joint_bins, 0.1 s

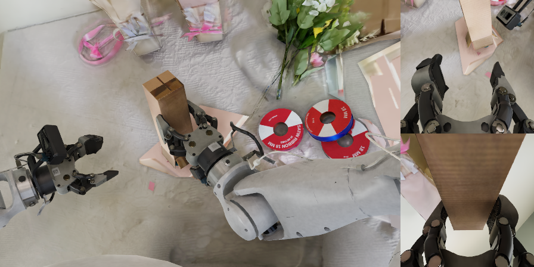R joints -26 -61 -28 -97 -172 -25 57, 405 44 158, 79 61 -1, -56 74 37, 62. L joints 71 -17 -38 -103 51 -26 12, 343 203 126, 39 -79 -48, -90 -44 0, 67. Camera 122 -218 855, 31 27 -91, -5 -95 -30

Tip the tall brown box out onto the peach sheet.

129 126 127 128 126 121 128 118 128 128 128 128 128 128 128 141
